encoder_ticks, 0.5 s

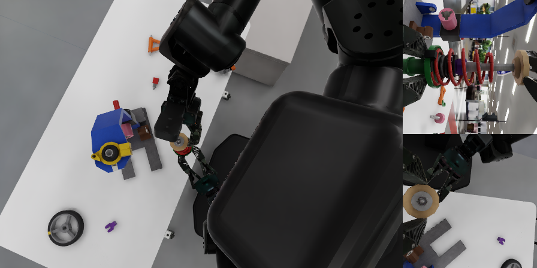R joints -63 -59 76 -145 -45 64 28, 258 -56 261, -5 46 -89, 100 9 -1, 52. L joints 4 15 -64 -51 -2 -58 31, 253 -56 111, 82 -57 1, -57 -82 2, 26. Camera 161 16 958, 7 -16 -98, -93 -38 0
1329,1379,2918,399,1540,2779,2366,52,2093,2220,1321,1468,2030,1391,2403,26

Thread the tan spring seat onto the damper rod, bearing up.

1333,1381,2925,404,1549,2774,2367,11,2093,2220,1321,1468,2030,1391,2403,0
